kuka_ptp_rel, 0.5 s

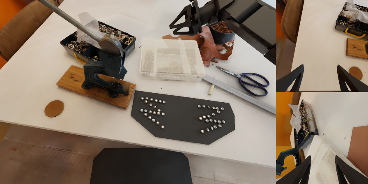R joints -62 36 61 -70 -114 2 63, 669 -121 92, 11 83 -54, 36 -54 -76, 46. L joints -31 -57 54 123 77 -3 -72, 410 450 179, 73 -13 -67, -17 -99 1, 64. Torso joints 140. Base. Camera 218 23 383, 50 0 -87, 0 -100 0

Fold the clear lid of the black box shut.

R: PTP_REL {A1 0.68, A2 -6.65, A3 -7.28, A4 4.91, A5 -3.95, A6 -18.84, A7 1.64}
R: GRIP(47.1)
